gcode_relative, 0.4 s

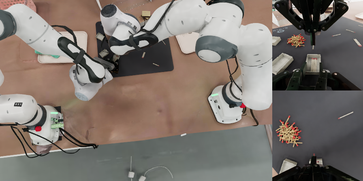R 358 70 55, 1 0 -100, -53 -85 -1, 1. L 307 99 17, 74 -45 -50, -52 -85 0, 32. Camera -163 3 1040, 25 -2 -97, -11 -99 -1

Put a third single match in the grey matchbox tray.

T1 G91 G1 X-0.9 Y-0.7 Z0.6 A0.0 B0.0 C0.0 S0.0
T2 G91 G1 X0.0 Y0.0 Z0.0 A0.0 B0.0 C0.0 S31.4
